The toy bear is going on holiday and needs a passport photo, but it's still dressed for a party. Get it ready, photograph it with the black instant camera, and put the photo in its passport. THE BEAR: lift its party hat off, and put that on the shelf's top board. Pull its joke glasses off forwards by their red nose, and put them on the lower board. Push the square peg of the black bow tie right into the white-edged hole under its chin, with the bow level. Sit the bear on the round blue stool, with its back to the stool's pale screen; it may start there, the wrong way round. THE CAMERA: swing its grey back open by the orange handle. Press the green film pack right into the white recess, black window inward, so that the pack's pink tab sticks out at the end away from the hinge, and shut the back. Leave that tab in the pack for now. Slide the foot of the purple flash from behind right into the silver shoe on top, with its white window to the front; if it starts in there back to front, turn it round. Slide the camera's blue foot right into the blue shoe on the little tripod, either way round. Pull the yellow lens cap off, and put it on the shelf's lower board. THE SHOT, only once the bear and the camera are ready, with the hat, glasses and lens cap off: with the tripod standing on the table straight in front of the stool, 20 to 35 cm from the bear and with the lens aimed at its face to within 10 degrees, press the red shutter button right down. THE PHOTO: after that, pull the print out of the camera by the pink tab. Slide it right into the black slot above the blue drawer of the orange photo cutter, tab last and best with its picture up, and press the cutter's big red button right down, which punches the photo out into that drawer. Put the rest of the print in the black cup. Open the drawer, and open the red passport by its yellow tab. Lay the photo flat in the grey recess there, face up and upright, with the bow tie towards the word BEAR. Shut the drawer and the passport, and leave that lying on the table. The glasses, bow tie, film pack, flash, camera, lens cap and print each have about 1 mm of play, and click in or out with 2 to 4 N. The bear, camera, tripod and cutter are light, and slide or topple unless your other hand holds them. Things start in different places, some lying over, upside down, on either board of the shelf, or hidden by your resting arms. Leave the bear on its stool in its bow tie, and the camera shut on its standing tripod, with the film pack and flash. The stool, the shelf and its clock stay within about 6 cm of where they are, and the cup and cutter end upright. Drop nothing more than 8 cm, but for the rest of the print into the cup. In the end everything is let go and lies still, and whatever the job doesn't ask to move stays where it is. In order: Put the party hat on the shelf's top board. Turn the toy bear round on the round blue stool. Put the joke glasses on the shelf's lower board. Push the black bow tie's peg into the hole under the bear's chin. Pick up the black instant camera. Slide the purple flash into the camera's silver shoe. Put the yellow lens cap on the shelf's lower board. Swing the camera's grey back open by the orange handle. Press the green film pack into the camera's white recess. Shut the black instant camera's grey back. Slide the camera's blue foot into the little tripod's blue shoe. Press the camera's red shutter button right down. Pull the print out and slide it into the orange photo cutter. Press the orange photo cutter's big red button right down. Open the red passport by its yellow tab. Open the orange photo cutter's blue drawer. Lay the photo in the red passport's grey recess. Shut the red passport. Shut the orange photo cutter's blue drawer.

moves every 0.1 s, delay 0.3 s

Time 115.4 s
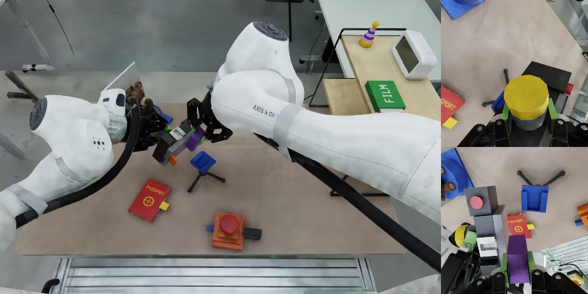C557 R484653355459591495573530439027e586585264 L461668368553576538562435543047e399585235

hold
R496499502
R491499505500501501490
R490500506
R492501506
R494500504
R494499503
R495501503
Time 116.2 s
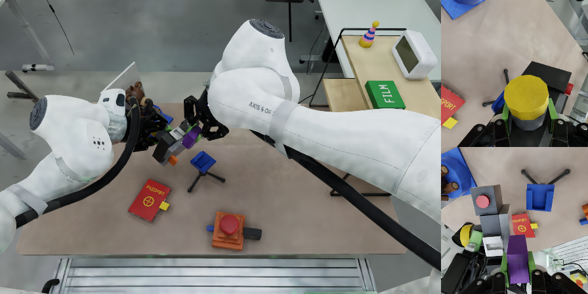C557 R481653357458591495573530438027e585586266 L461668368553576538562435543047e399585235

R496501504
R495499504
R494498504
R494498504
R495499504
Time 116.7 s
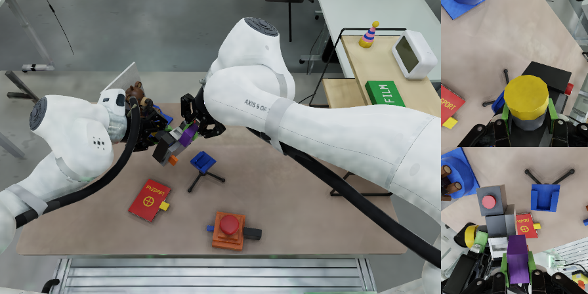C557 R479653359458591495572530438027e584586269 L461668368553576538562435543047e399585235

R497500502
hold
hold
hold
hold
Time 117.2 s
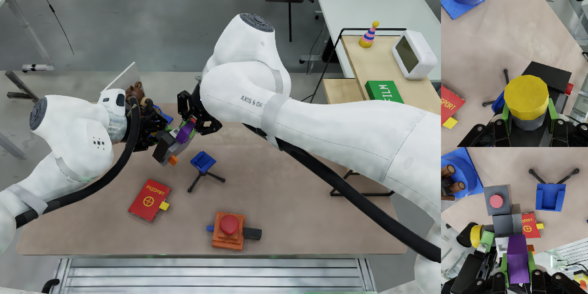C557 R477652360458591495573530438027e583587271 L461668368553576538562435543047e399585235

R496498503
R494497505
R492497506
R494499505
R494498505
R494497505
R494497505
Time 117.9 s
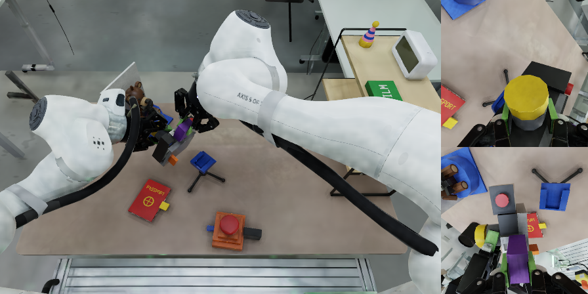C557 R475651362458591495573530438027e581588273 L461668368553576538562435543047e399585235

R496498503
R498499501
R498500501
R498500501
R498500501
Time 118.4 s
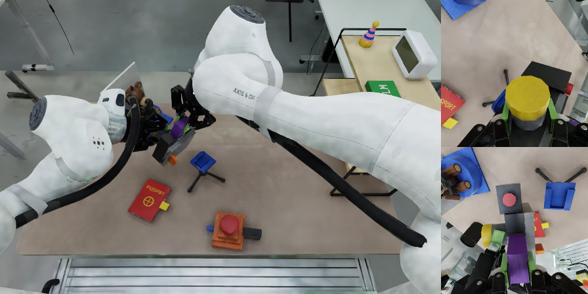C557 R473650363459591495573530438027e580589275 L461668368553576538562435543047e399585235

R498500501
R498500501
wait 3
R499499501501500501540
R499499501501500501540
R500499501501500501540
R502501498499500500535
R502501498499499499526 L497499502
R503500499500499499518 L497500502
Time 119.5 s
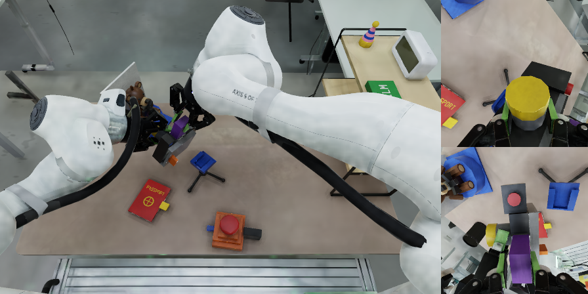C557 R472650364457590496572531438044e580589275 L462668367553576537563435543047e399585235

R502499500500500500509
hold
hold
hold
hold
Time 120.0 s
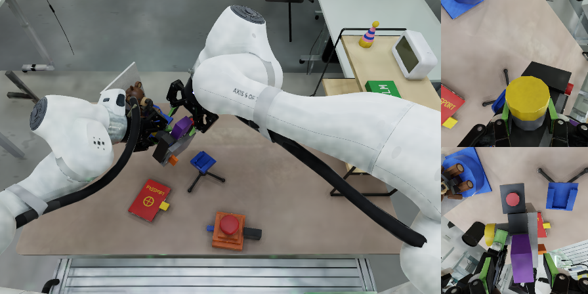C557 R473650364458591495572531438070e581589275 L461668368553576538562435543047e399585235

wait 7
R506487501
R512473502
R511476500
R511484501496499502500
R511490504493499506500
R517488508488499510500 L505495500504505504490
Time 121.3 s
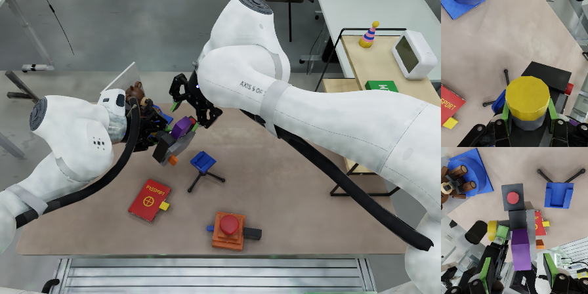C557 R477642364457590496572531438070e582588274 L461668368553576538562435543047e399585235

R517489506486499512500 L509491500508511508490
R514495505485498512500 L513488499510513510490
R513495507486498512500 L511489499510513509490
R514493507485498513500 L510489499509513509490
R515492507485499513500 L510489499509513509490
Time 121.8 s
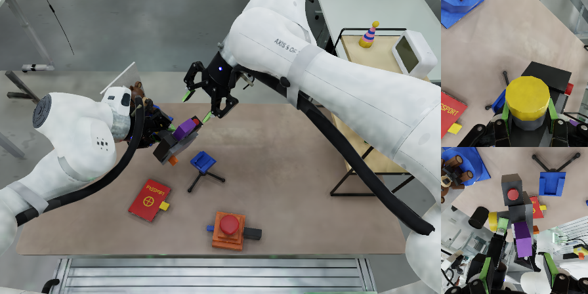C557 R484638366443579479567531433070e585589277 L464665368551577538573437527047e399585235

R515494506485498513500 L510489499509513510490
R514493506486498513500 L511490499510513509490
R514493507486498513500 L511489499510513509490
R516493508486499512500 L511489499510513509490
R516492507485498512500 L511489499509513510490
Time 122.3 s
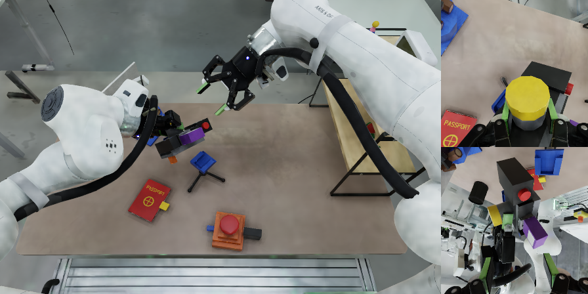C557 R492635370427555460562528426070e588592286 L470660368548578540586448497047e399585234

R515492507485498513500 L510488500509513510490
R508495504492499508500 L510489500509513510490
R502499501 L511490500510512509490
R497497497 L512490499510512509490
R499500498 L512490500510513509490
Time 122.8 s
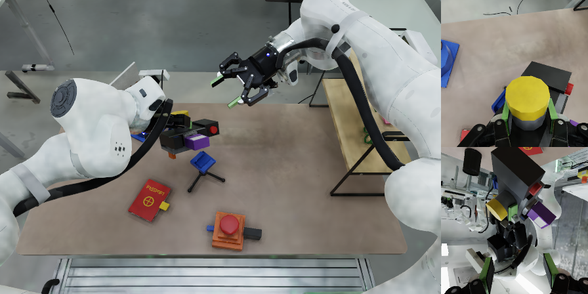C557 R500632374418527449557523421070e591596294 L475654367546578543588467467047e398586234

R502503501 L510489500509513510490
R501502500 L510489501509513510490
L511490500509513510490
L512490500509513509490
L507494500506507505490
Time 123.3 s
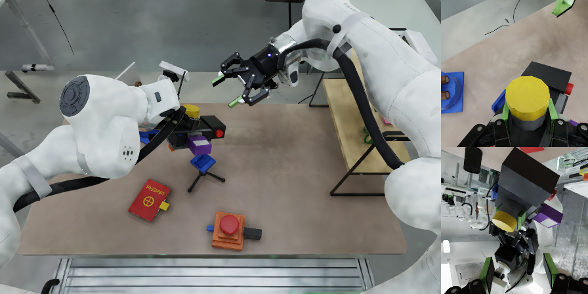C557 R499632373419528449557523421070e591596294 L481648367543577547581490442047e398586234

L506495500505506505490
L505495500506507507490
L507493500506507506490
L504495501503504503490
L503497501503504503490
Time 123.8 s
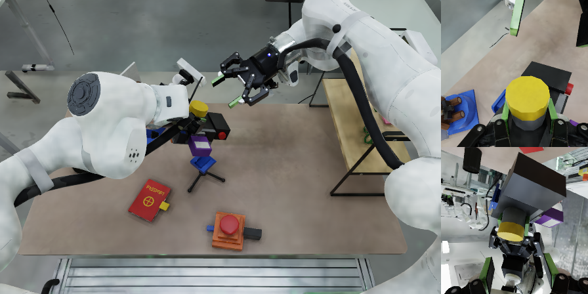C557 R499631373419528449557523421070e591596294 L485645367542576549569507428047e398585235

L504496501504505504490
L506495500505506504490
L506495500505506505490
L504497500503504504490
L502498500
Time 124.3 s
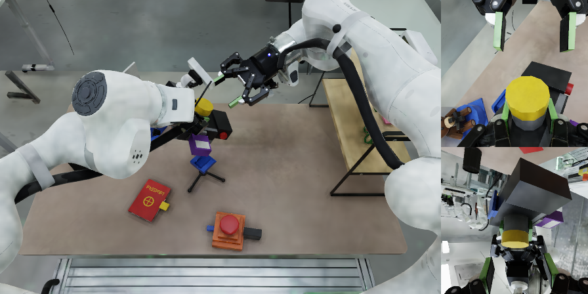C557 R499631373419528449557523421070e591596294 L488642367542575551561517423047e399585235

hold
hold
hold
R494503495
R488505491499499500500
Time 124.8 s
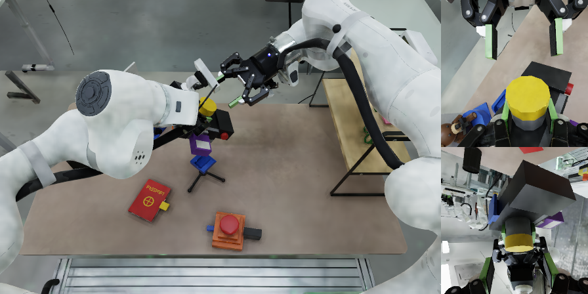C557 R499631373419528449557523421070e591596294 L489642367542575551558521421047e399585236

R488505492
R491502495
R494501496
R492502494
R493502496
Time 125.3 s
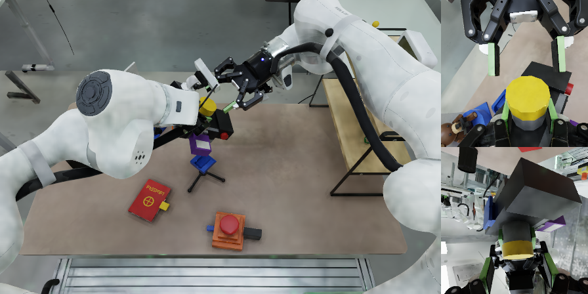C557 R495633370420528448559522422070e590596294 L489642367542575551558521421047e399585236

R495501498
R495500498
R493501496
R492502496
R495501497
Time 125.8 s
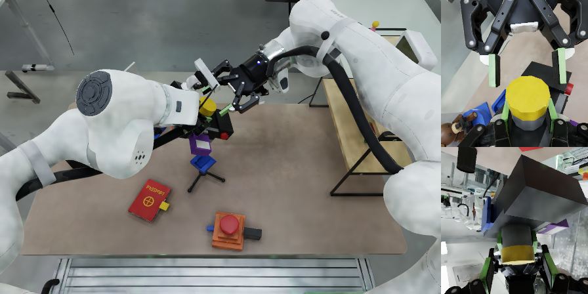C557 R492634368420528448559522422070e589596293 L489642367542575551558521421047e399585236

R498500499
hold
hold
hold
hold
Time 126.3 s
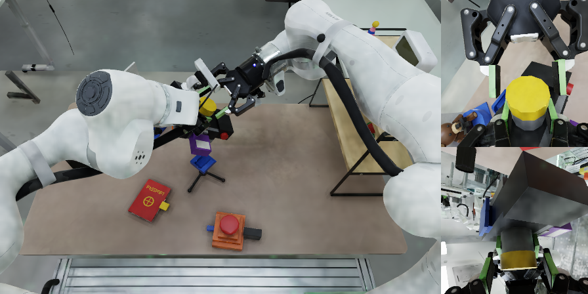C557 R490635367419528448558522422070e589595292 L489642367542575551558521421047e399585236

hold
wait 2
R500500500500501500460
R500500500500500500460
R500500499500500500460
R500500500500500500460
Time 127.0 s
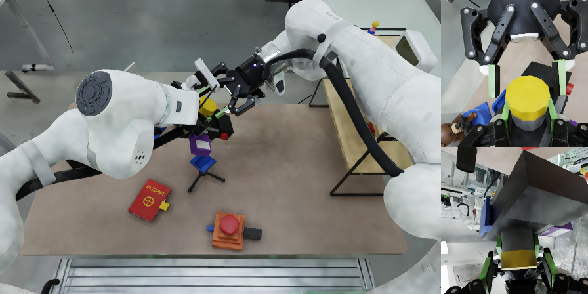C557 R490635367419528448558522422067e589595292 L489642367542575551558521421047e399585236

R500500501500500499460
R500500500500500499460
R500500500500500500460
hold
hold
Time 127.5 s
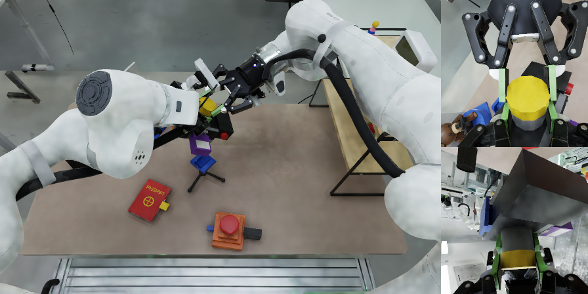C557 R490635367419528448558522422049e589595292 L489642367542575551558521421047e399585236

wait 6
R503495501
R506490502
R510482503
R513478504
R519487504504496498490
R523497504508492497490
R526508506512489495490
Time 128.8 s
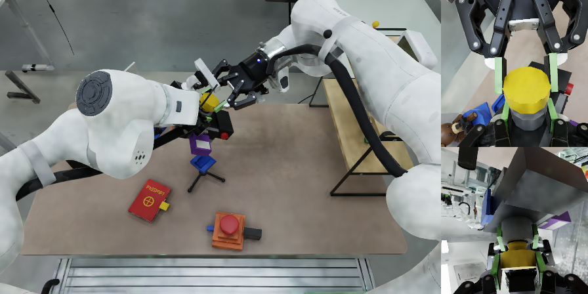C557 R494629368419528449557523421049e590595292 L489642367541575551558521421047e399585236

R527511508513487495490
R527513507514486495490
R527512507514487495490
R528513507513487495490
R528513506513486495490
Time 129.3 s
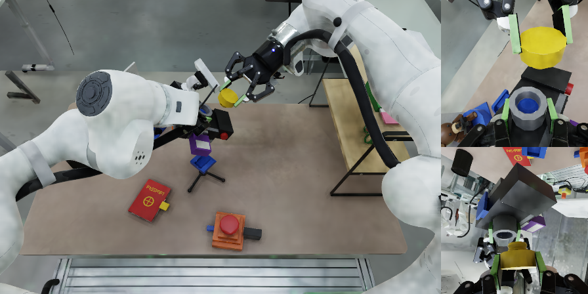C557 R507631371432544442573533440049e591598297 L489642367541575551558522422047e399585236

R528513508512485495490
R528514508511485495490
R529512507510485495490
R529513508510485495490
R529513508510484494490
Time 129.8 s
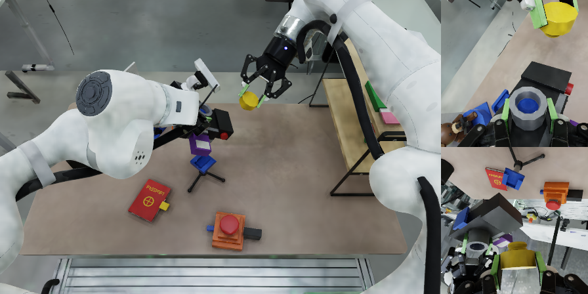C557 R521638374451563439587537468049e590604304 L489642367541575551558522422047e399585236

R529513508510483494490
R529513508508483494490
R530512508507483494490
R530513509506483494490
R530513509507483493490
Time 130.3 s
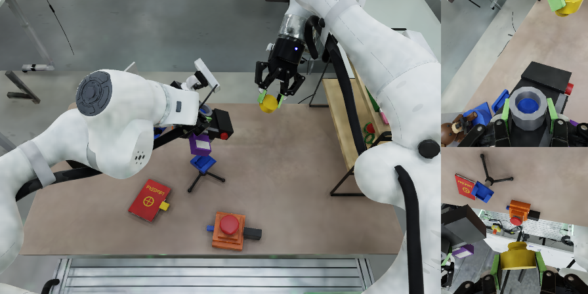C557 R536645377475576440595532501049e587610310 L489642367541575551558521422047e399585236

R530512508505482493490
R531512507504482493490
R531513508503482493490e494502500
R532514509503482493490
R531512508502482492490
